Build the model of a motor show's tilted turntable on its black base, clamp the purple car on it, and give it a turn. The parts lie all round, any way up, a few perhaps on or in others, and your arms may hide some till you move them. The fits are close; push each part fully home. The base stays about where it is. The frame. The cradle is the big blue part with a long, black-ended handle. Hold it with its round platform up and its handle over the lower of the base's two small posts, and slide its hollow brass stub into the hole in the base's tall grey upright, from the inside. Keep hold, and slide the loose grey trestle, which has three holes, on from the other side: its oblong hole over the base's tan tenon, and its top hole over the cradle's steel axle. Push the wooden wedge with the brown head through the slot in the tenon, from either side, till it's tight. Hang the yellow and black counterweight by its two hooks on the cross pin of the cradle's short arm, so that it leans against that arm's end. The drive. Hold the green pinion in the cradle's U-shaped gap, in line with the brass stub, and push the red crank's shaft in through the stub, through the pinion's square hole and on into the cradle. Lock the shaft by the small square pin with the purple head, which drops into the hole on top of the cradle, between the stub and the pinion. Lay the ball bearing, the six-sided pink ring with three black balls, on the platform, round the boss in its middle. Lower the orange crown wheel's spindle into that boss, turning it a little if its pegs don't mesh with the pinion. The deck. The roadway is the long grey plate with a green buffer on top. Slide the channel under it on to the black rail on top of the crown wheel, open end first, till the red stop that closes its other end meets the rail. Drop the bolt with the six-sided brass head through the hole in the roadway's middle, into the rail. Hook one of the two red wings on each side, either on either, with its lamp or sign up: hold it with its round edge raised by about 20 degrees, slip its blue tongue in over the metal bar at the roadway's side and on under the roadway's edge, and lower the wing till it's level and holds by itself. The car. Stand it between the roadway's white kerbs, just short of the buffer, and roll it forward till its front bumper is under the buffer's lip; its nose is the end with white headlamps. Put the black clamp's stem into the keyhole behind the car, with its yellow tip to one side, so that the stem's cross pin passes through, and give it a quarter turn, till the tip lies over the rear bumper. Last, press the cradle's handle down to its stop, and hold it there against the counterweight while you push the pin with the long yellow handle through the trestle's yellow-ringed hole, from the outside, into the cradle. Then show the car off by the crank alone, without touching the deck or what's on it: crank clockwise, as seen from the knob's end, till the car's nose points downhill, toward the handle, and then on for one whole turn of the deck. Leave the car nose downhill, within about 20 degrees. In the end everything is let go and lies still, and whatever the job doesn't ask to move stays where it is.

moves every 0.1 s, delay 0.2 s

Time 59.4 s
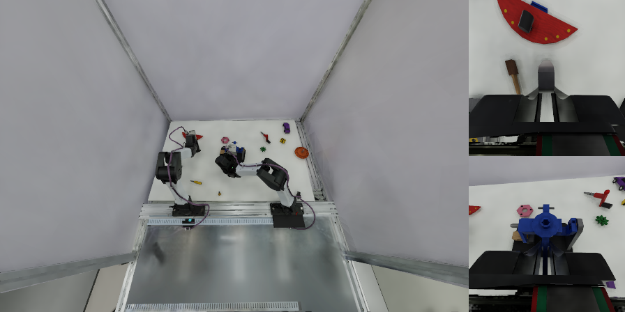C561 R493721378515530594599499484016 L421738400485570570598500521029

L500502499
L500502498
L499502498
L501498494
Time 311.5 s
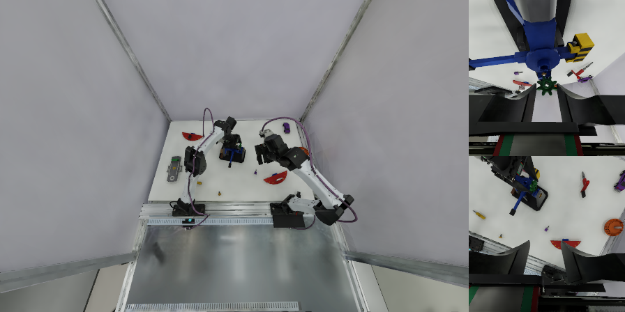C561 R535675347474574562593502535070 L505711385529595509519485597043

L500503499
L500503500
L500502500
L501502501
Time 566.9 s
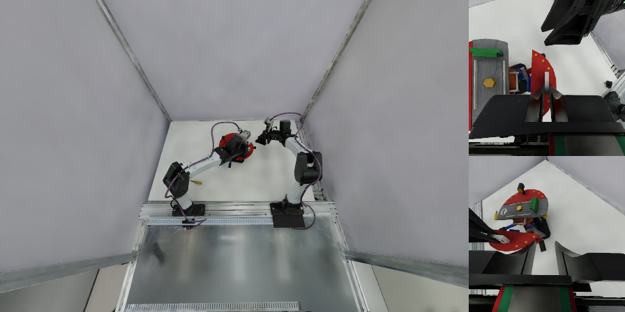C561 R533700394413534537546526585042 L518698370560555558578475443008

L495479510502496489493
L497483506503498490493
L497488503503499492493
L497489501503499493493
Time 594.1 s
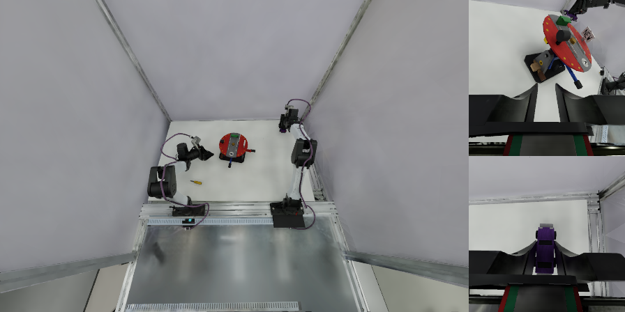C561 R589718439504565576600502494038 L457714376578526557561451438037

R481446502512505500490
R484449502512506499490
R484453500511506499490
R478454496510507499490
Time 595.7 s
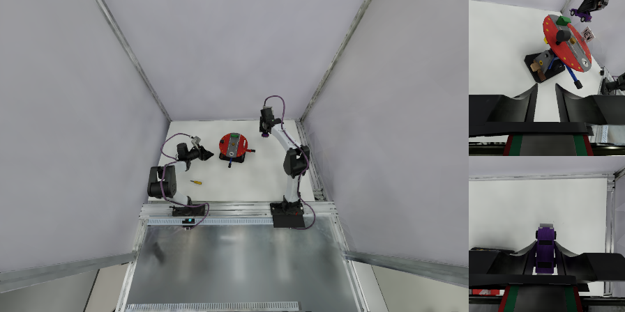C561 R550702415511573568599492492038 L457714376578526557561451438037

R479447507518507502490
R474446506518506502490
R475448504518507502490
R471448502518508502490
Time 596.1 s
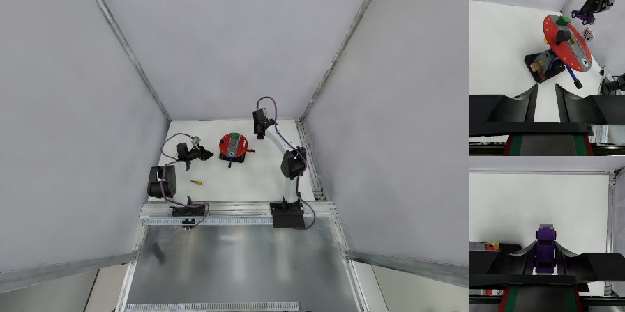C561 R540699409515573567599488491038 L457714376578526557561451438037

R478453506517507503490
R474456504517506503490
R474458503517507503490
R477460505517508503490
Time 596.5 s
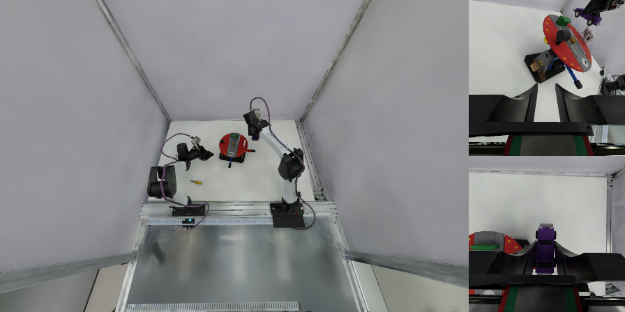C561 R531695404517570569599485491038 L457714376578526557561451438037

R471460503517507503490
R466464501517506503490
R473471505516507503490
R470477504515507502490
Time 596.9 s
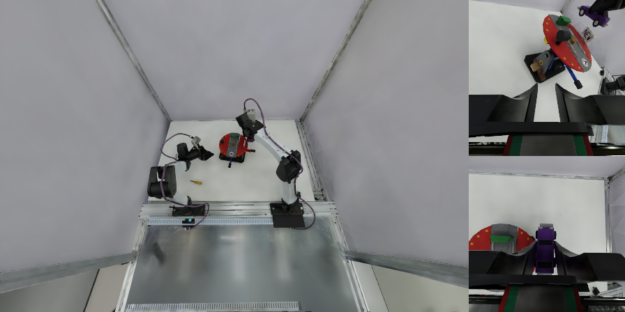C561 R523689399519567572598484490038 L457714376578526557561451438037

R468483504514507501490
R468484504514507501490
R464486501515506502490
R463487498516506502490
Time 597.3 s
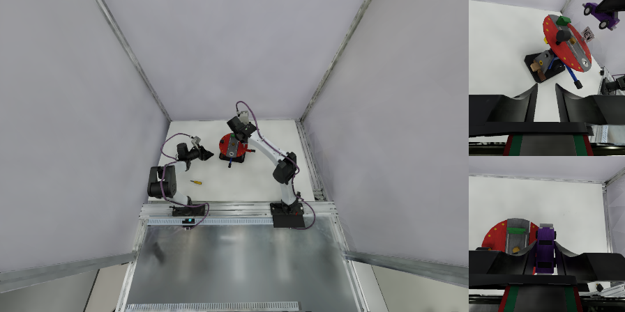C561 R513686394520562575598482489038 L457714376578526557561451438037

R468487502516506503490
R470492504516506503490
R474496507515506504490
R478497509515507505490
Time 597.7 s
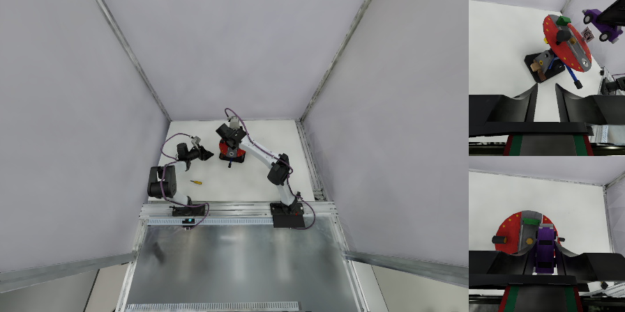C561 R502687387521558579597478490038 L457714376578526557561451438037

R482496512514507505490
R486499515513506506490
R490501517512506506490
R491502518511506506490
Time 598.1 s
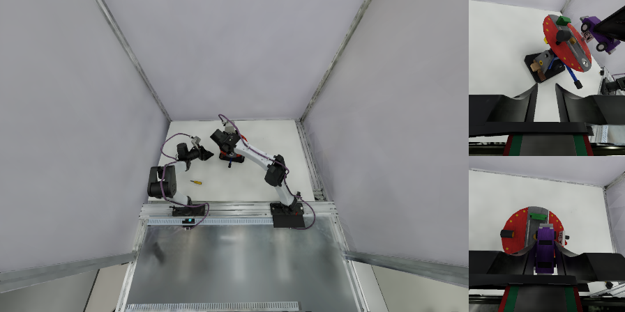C561 R497689384522555581597477489038 L457714376578526557561451438037

R491501518511505507490
R490498519512505507490
R490500518512505507490
R490498518512505507490
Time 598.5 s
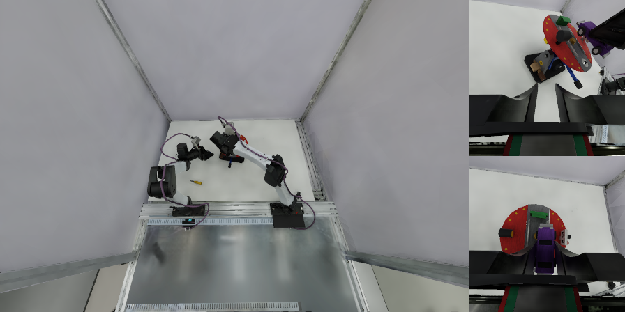C561 R497693384523554581596476488038 L457714376578526557561451438037

R490497518512504508490
R491496518511504507490
R491493518511504507490
R491492515509503507490
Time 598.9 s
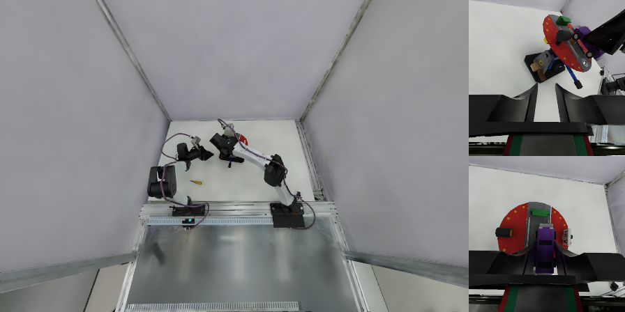C561 R497696384524553581596476487038 L457714376578526557561451438037

R491492515509503507490
R491492515509503507490
R491492515509503507490
R492492514508503507490
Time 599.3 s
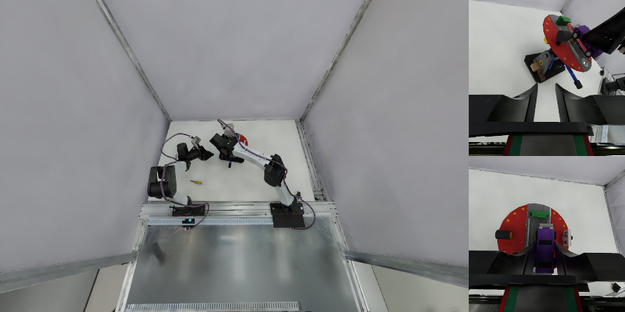C561 R496696385524552582596476487038 L457714376578526557561451438037

R493493513507503506490
R495495511506502505490
R495496508504502504490
R496497505503501503490
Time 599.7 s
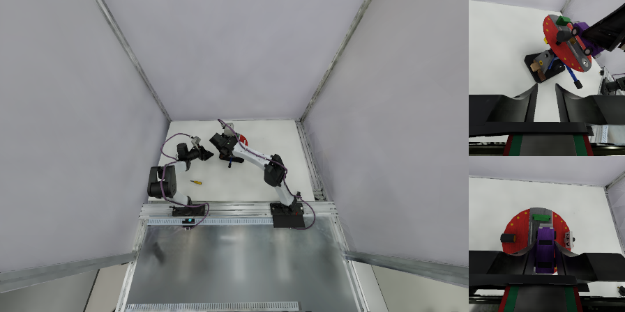C561 R495695386523549584597480485038 L457714376578526557561451438037

R498499502
R498499501
R499498500
hold
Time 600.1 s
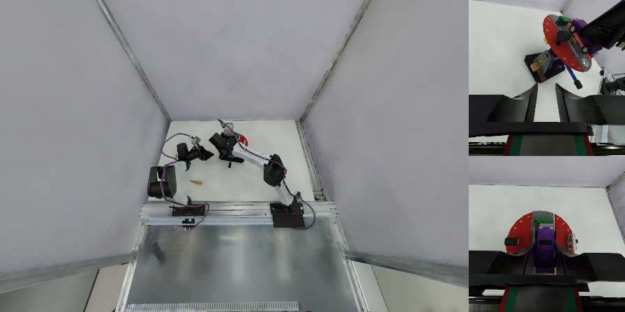C561 R494694388523547585597483483038 L457714376578526557561451438037

hold
hold
hold
hold
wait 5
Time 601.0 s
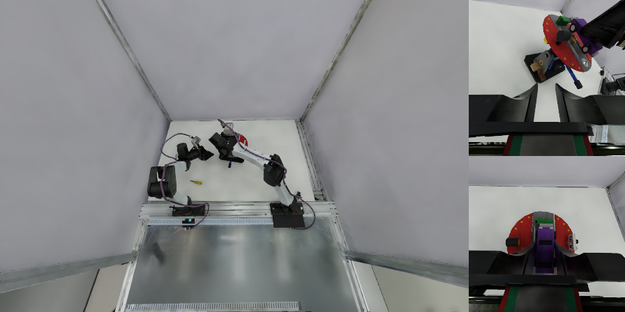C561 R493694388523547585597484483038 L457714376578526557561451438037

hold
hold
R501503500498498499490
R500505501498497498490
R500507501498496498490
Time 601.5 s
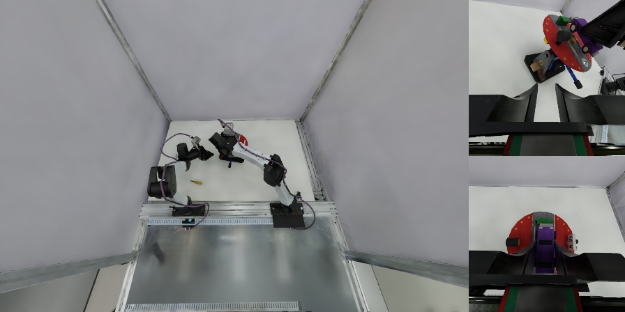C561 R494694388523547585597484483038 L457714376578526557561451438037

R500510501498496498490
R499513501498496499490
R500514501498497499490
R499510501498497500490
R499506501498498501490
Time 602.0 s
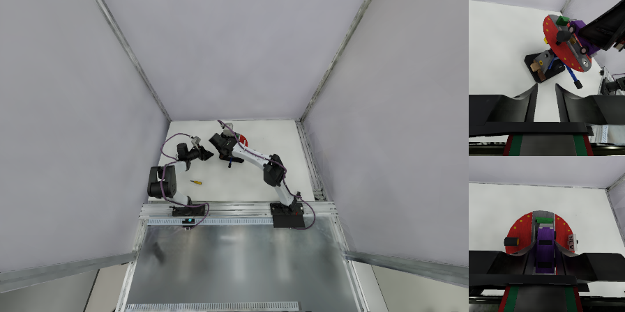C561 R494696388523547585597482484038 L457714376578526557561451438037

R499506501498498501490
R500506501498498501490
R500506501498498501490
R499506501498497501490
R500505500498498500490
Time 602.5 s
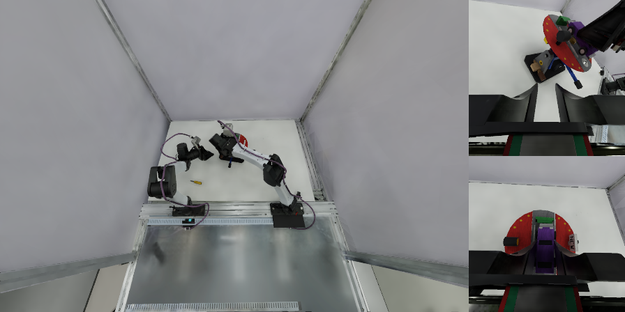C561 R494696388523547585597482484038 L457714376578526557561451438037

R500503499
R499498499
R500498499
R500498499
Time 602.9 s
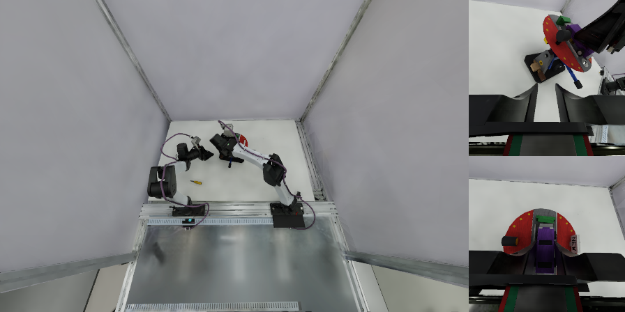C561 R494698389522549585597482486038 L457714376578526557561451438037

R500498499
R500498499
R500498499
R500498499
R500498499
hold
R499499499
R498500500
R497499500
R497499500
R496499500
R495499500
R495499500500501502490
R496499500
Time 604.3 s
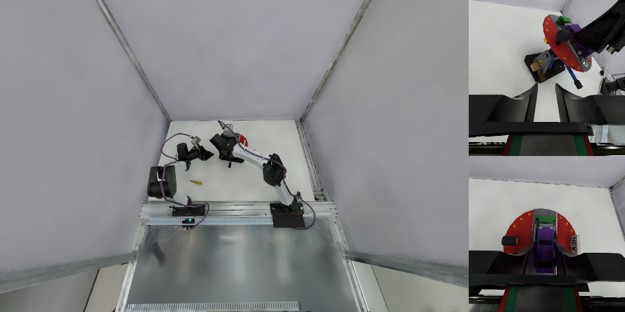C561 R493698389521549585597481486038 L457714376578526557561451438037

R497500501502502505490
R498500501502502506490
R499501501503501508490
R499501501503501509490
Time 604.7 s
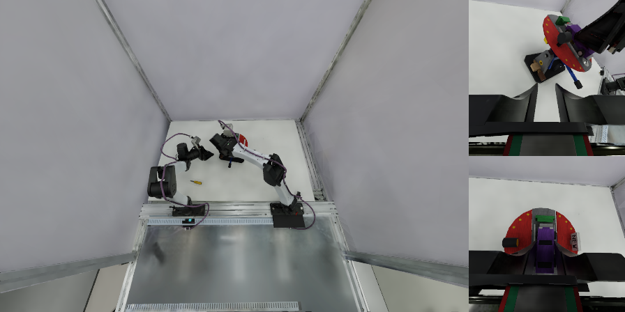C561 R493698388521550584597482487038 L457714376578526557561451438037

R499501501502501510490
R499501503502501510490
R499501503503501511490
R500501502503501511490
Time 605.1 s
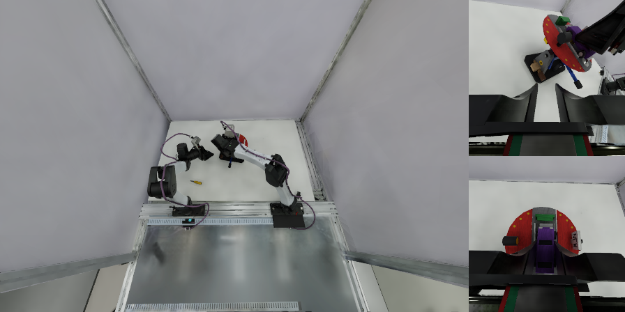C561 R493699388518550585598488487038 L457714376578526557561451438037

R499502502502501509490
R499503503502502507490
R498503504501502505490
R498504503501502504490
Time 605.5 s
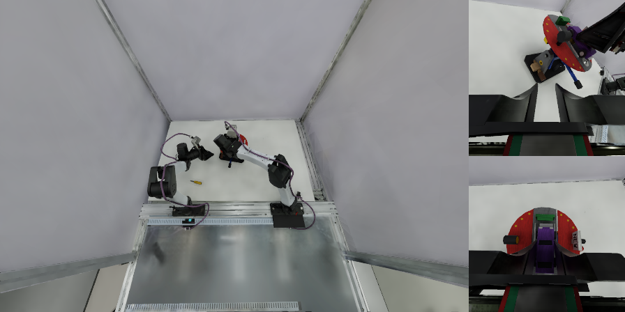C561 R494698387514549586599495487038 L457714376578526557561451438037

R498504502501502504490
R498504502501502504490
R498504501500501503490
R498504500
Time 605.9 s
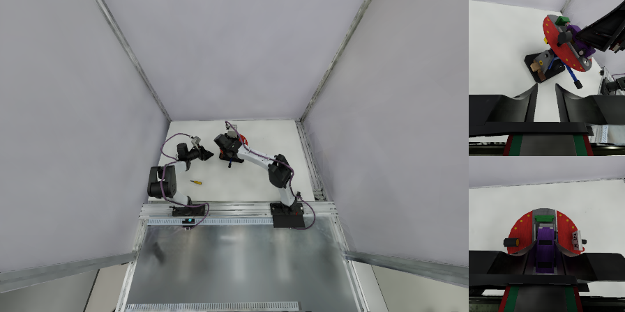C561 R494698388514549586599497486038 L457714376578526557561451438037

R498504499
R498504499
R498504499
R498504499
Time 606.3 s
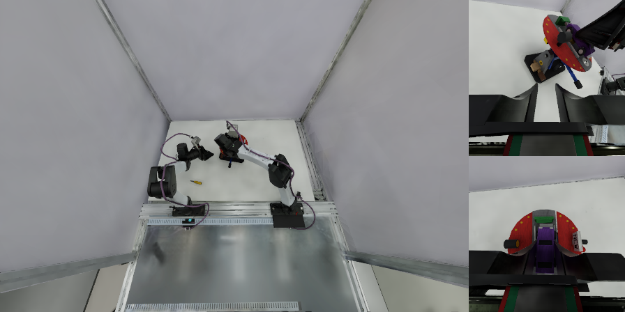C561 R494698389514549586599499485038 L457714376578526557561451438037

R498504499
R498504499
R499504499
R500503500
R500503500
R499503499
R499503499
R499503499
R500503500
R500503500
R500503500
R499503499
R500499500
R501495500500500500490
R502493501
R501492500
R501490500
R500488499
R500488500
R500488500
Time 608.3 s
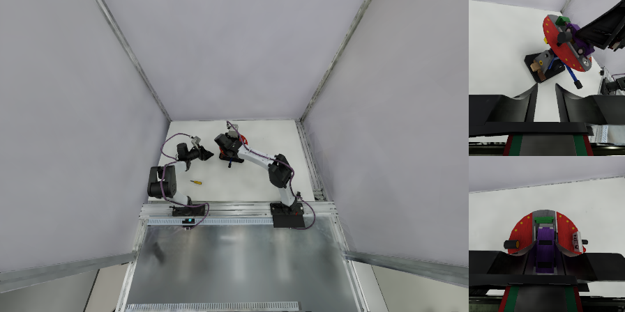C561 R494698389514549586599499485038 L457714376578526557561451438037

R501488501
R501488501
R501488502
R501488502
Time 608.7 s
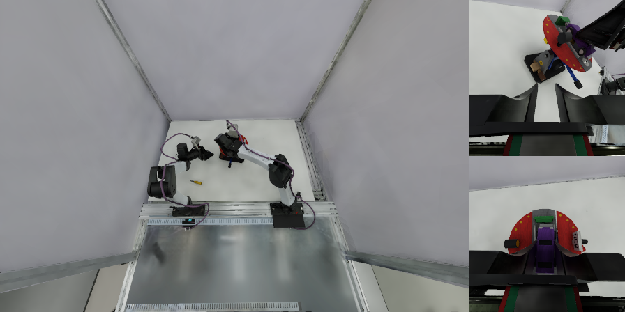C561 R494698388513550586599499485038 L457714376578526557561451438037

R501489502
R502489502503502500490
R503489504504502499490
R503489504504502499490
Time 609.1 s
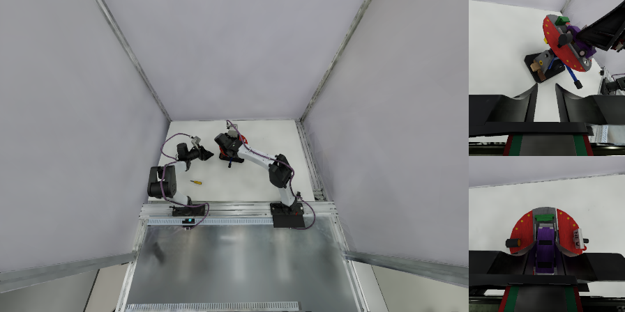C561 R494698387511552585599500487038 L457714376578526557561451438037

R504491504504502499490
R504493503504502499490
R504494503503502499490
R503495502503502499490
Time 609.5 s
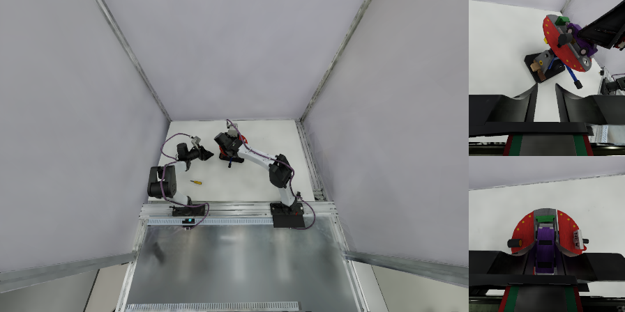C561 R493697388512551585599500486038 L457714376578526557561451438037

R502496502
R500496501
R499497501
hold
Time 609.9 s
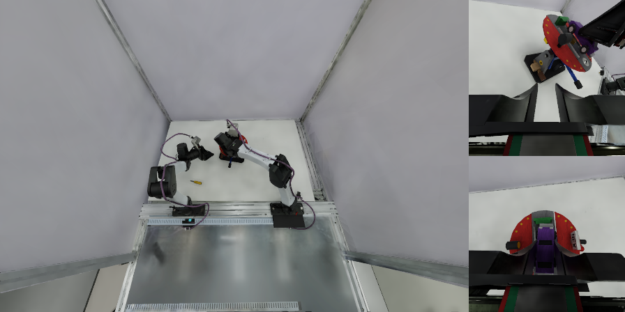C561 R495696388514549586599499484038 L457714376578526557561451438037

hold
hold
R499500500499498498490
R499501499499497495490
R498501499498495491490
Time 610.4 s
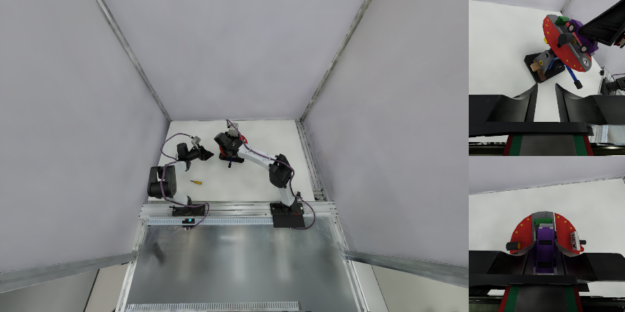C561 R495696389514549586599499484038 L457714376578526557561451438037

R497502499497493487490
R497504499497492486490
R497510497496492485490
R498520495495494487490
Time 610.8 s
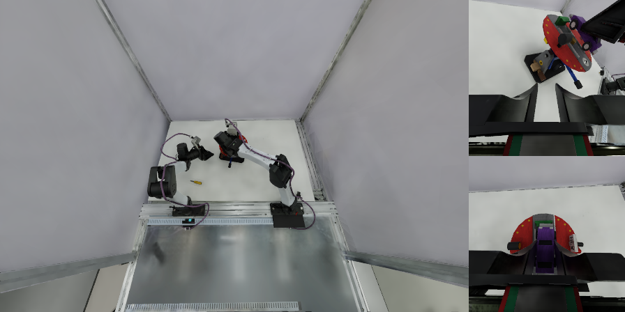C561 R494693389513547587599494488038 L457714376578526557561451438037

R498523496495496490490
R499521496496498493490
R499518497496499495490
R499516497497499496490
